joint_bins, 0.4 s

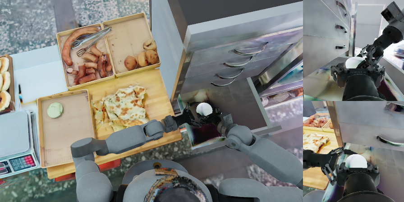R joints -62 6 -9 130 76 -22 20, 406 -233 128, 63 31 -71, 44 -90 0, 78. L joints 39 -64 45 -94 -41 -6 0, 398 -242 141, 38 -92 -8, -92 -38 9, 102. Camera 91 46 1241, 31 0 -95, -1 -100 0

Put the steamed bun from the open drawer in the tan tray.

128 128 128 128 128 128 128 191 127 126 128 130 128 128 128 255
